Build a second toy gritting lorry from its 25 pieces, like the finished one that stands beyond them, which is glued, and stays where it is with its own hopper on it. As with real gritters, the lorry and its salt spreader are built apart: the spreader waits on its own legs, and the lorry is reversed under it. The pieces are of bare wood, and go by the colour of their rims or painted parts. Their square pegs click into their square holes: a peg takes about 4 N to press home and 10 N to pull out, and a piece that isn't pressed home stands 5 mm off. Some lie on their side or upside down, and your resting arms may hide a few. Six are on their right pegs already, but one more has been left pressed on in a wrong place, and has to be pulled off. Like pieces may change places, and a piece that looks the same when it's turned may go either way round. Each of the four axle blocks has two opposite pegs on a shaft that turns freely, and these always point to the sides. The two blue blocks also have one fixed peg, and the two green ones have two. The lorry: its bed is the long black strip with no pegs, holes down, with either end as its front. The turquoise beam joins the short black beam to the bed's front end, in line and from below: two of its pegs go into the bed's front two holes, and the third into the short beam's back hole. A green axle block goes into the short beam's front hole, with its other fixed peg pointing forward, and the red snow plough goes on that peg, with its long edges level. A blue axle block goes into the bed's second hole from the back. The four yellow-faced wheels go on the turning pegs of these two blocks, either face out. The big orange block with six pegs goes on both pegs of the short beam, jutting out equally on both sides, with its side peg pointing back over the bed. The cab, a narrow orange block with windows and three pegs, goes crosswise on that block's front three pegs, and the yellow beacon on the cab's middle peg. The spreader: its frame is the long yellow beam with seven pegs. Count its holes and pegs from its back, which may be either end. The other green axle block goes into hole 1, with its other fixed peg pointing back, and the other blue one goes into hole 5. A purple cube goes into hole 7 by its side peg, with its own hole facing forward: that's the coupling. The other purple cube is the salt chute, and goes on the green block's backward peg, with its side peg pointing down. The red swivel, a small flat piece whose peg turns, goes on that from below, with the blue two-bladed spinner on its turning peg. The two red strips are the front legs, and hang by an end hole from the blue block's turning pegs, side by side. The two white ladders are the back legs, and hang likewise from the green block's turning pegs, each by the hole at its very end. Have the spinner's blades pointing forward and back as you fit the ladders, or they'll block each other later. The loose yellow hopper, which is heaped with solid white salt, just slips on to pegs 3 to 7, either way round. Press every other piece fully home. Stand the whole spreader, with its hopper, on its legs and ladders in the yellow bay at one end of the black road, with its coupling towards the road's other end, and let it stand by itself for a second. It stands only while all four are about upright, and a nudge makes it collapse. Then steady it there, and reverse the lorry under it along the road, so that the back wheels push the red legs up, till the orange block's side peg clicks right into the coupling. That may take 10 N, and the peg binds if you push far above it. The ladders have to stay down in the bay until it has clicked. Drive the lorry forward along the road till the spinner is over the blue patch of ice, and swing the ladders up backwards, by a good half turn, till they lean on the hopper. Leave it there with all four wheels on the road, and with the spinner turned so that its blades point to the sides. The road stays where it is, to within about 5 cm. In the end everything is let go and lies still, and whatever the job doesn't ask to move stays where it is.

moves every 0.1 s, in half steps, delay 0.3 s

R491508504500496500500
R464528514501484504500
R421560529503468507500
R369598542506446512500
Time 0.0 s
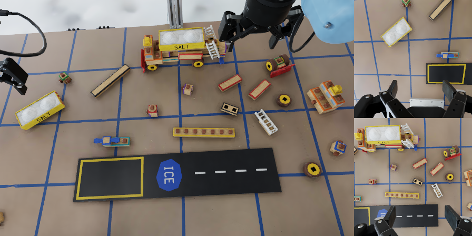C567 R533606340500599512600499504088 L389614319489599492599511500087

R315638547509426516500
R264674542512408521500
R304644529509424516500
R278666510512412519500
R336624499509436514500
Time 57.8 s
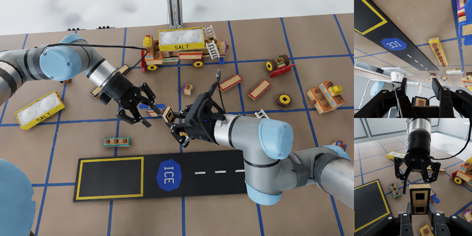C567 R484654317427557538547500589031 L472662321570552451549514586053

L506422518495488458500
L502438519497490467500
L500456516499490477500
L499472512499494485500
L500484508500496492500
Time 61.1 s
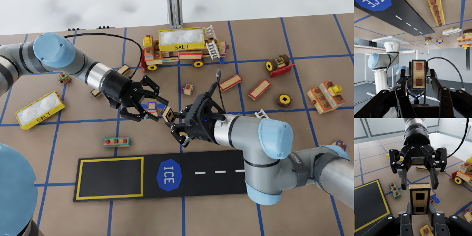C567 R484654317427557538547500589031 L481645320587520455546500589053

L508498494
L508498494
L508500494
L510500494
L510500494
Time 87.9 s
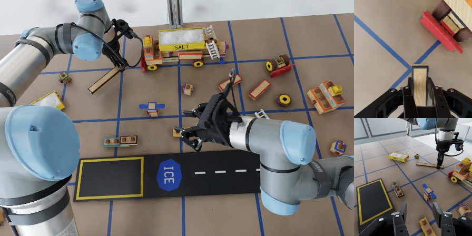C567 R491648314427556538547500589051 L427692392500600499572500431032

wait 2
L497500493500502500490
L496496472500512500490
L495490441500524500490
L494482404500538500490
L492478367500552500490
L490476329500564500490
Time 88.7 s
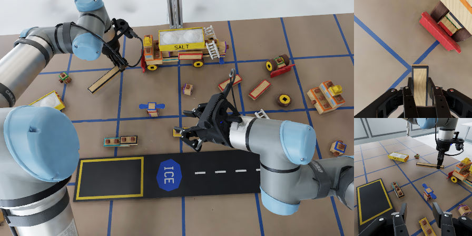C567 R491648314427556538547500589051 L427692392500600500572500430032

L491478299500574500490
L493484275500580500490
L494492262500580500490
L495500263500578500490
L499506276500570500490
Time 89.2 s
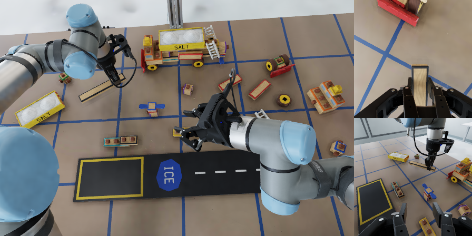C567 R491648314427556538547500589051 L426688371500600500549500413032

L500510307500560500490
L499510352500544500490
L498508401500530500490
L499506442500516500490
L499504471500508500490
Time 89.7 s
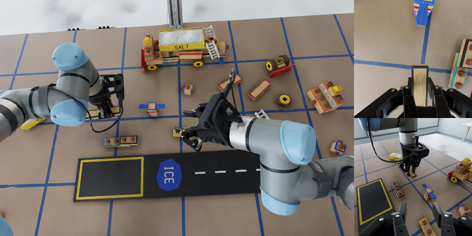C567 R491648314427556538547500589051 L426687337500600500513500401032

L499504485
L497502493
L499502498
hold
hold
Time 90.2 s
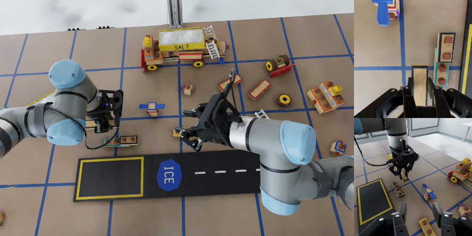C567 R491648314427556538547500589051 L426688328500600500503500400032

hold
L500504471
L501512418
L501516391
L502514404
L502510431
L501506461
L501502480
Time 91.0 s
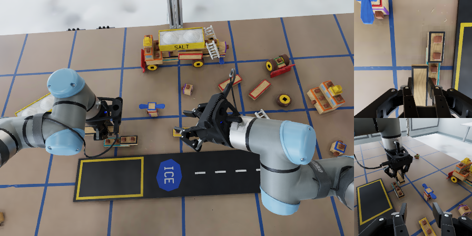C567 R491648314427556538547500589051 L426689321500600500503500400032

L500500492
hold
hold
hold
hold
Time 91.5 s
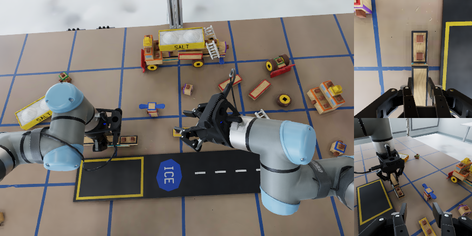C567 R491648314427556538547500589051 L426690314500600500503500400032

hold
hold
hold
hold
hold
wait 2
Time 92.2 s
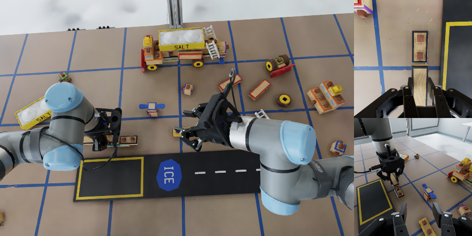C567 R491648314427556538547500589051 L426690314500600500503500400032

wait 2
L500504498
L500506498
L500506498
L500506500
L500506500
L500508500
L500506500
L500508500
L500508500
L500508500
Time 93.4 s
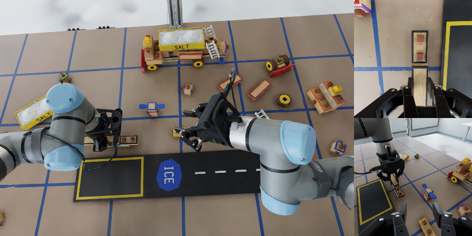C567 R491648314427556538547500589051 L426691314500600500503500400032

L500506500
L500506500
L500506500
L500506500
L500506500
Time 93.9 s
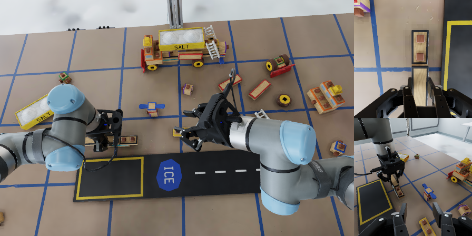C567 R491648314427556538547500589051 L426692314500600500503500400032

L500504500
hold
hold
hold
hold
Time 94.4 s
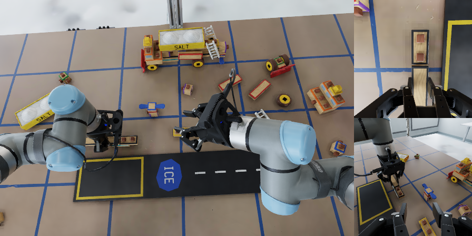C567 R491648314427556538547500589051 L426693314500600500503500400032

L500502500
L500504500
L500506500500500502490
L500506500
L500508500
L500508500
L500506500
L500506500
L500508498
L500508498
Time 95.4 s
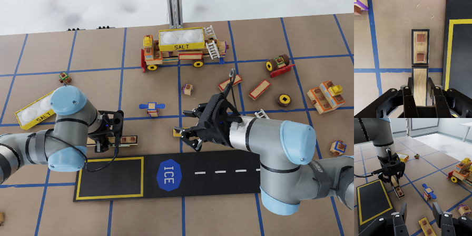C567 R491648314427556538547500589051 L426694314499600500503500400032

L500506498
L500504498
hold
hold
hold
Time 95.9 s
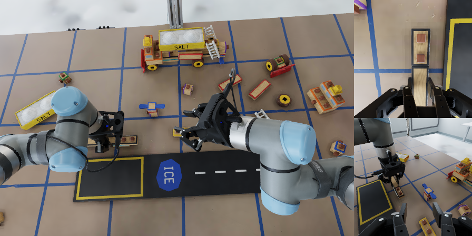C567 R491648314427556538547500589051 L426695314499600500503500400032

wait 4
L502502500500498500522
L502500500500498500522
L502498500500498500522
L500494500500500500522
L500486500500500500516
L500478500
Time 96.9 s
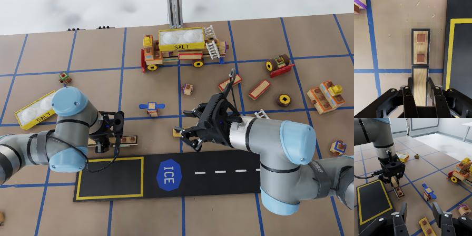C567 R491648314427556538547500589051 L426695314499600500503500400032

L500470500
L501464502
L501464502
L501466502
L501472502
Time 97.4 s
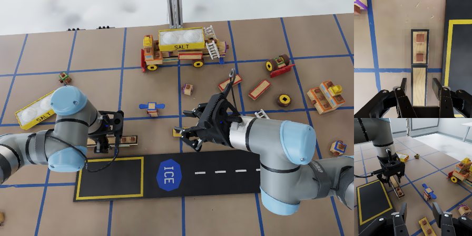C567 R491648314427556538547500589051 L426693313499600500504500400053

L500478502
L500486502
L500490502
L500492502
L500494502
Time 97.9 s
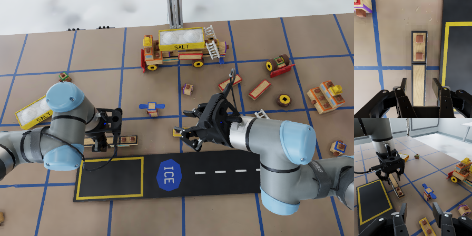C567 R491648314427556538547500589051 L426690314499600500504500400053

L500496500
hold
hold
hold
hold
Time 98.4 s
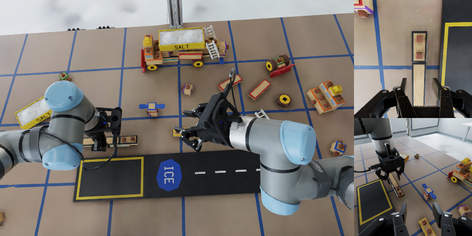C567 R491648314427556538547500589051 L426688314499600500504500400053

hold
L492500500498496500500
L466498498498486500500
L426496493498468500500
L376492486500448500500
L330488471500426500500
L290486451500408500500
L261486426500390500500
L310488435500410500500
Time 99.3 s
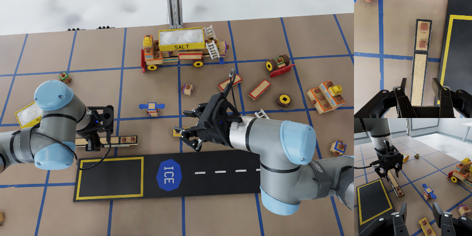C567 R491648314427556538547500589051 L418688313499600499515499401053

L301490413500400500500
L293490390500390500500
L278490358500374500500
L326492382500398500500
L331494360502392500500
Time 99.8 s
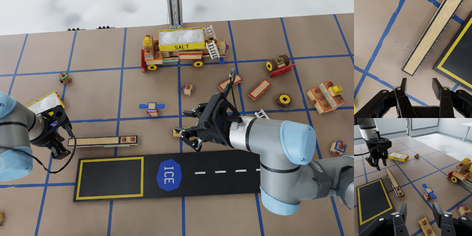C567 R491648314427556538547500589051 L387686304499600499560500420053

L341496344502386500500
L346498325502376500500
L355500310502370500500
L378504309500374500500
L402504321500384500500
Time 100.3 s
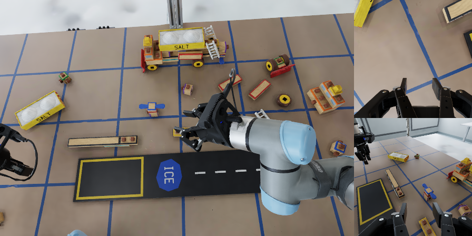C567 R491648314427556538547500589051 L361684287500600499592500461053

L426506341500398500500
L448506371502416500500
L466506406502438500500
L479504440502460500500
L490502465500476498500
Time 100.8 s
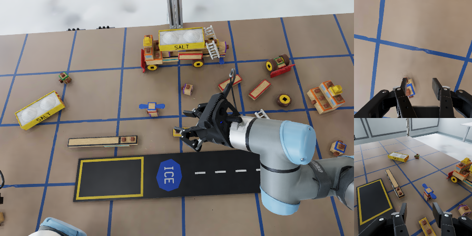C567 R491648314427556538547500589051 L340685258500600499596501528053

L496502483500488498500
L498502491
L501502496
hold
hold
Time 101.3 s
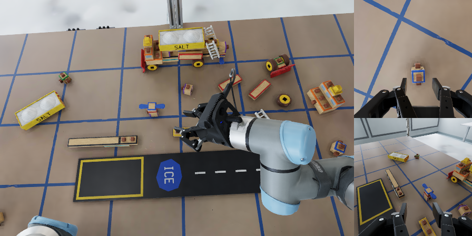C567 R491648314427556538547500589051 L336685248500600500588500548053

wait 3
L500502500
L500504500
L500510500500498502500
L500516502
L498522501500496502500
L500526502
L500526500500496500500
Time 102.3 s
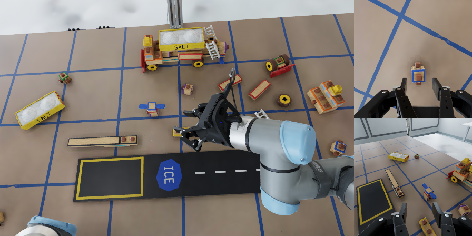C567 R491648314427556538547500589051 L337686248500600500587500549053

L500520500
L500518500
L498518500
L498518500
L498518500
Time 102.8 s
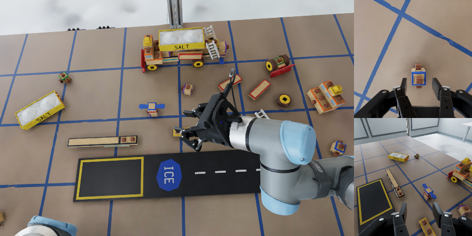C567 R491648314427556538547500589051 L337689248500600500586500551053

L498516500
L498514500
L498514500
L500512500
L500512502
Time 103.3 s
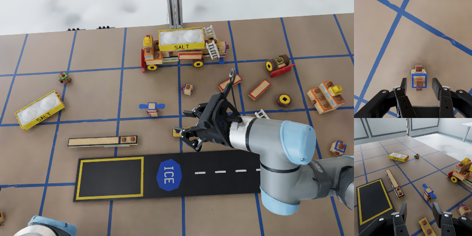C567 R491648314427556538547500589051 L337692248500600500586500551053

L500510502
L498510501
L498508501
L498508500
L500508500
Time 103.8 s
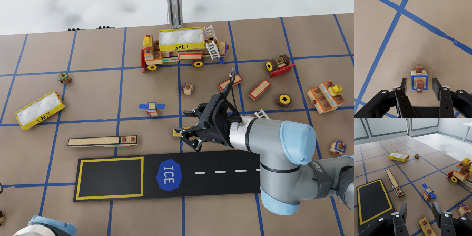C567 R491648314427556538547500589051 L337694248500600500586500551053

L500508500
L500508500
L498508500
L498508500
L498508500
